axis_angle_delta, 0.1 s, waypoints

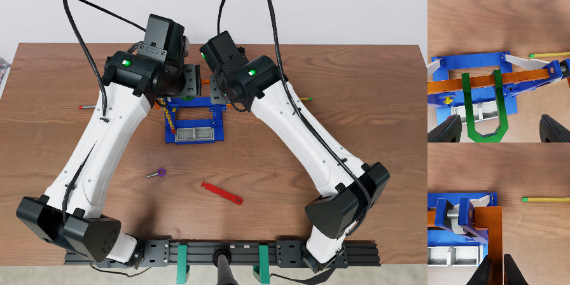R 412 -10 231, 51 4 -86, 6 -100 -1, 10. L 407 96 265, 48 -24 -84, -7 -97 24, 60. Camera 60 34 796, 34 -1 -94, 0 -100 1

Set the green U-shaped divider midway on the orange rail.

right position: -0.1 0.0 0.0; rotation: 1.00 -0.06 -0.06 0.7; gripper: 2.8
left position: 0.0 0.0 0.0; rotation: 0.37 -0.30 -0.88 0.6; gripper: 6.0
